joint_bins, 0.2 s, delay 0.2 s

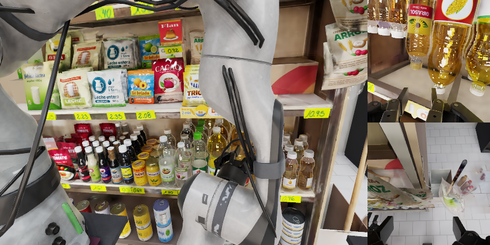R joints -5 -63 -7 -162 -2 127 -8, 349 -370 615, 47 -1 -88, -3 -100 -1, 88. L joints -65 61 -4 -132 131 69 -15, 371 -75 223, 92 -35 15, 37 92 -11, 39. Camera -206 -14 556, 91 20 -37, 18 -98 -8

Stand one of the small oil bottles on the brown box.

128 128 128 128 128 128 128 255 129 149 127 164 126 130 139 114
